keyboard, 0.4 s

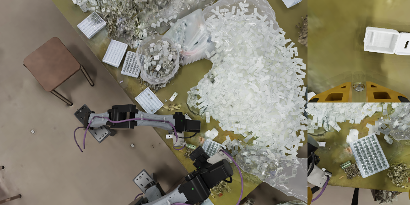R 224 1036 -33, 36 86 36, 69 1 -72, 93. L 117 1329 122, 5 100 3, -99 5 -16, 9. Camera 1357, 0 98 19, 100 0 0

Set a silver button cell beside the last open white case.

L> s1 x5
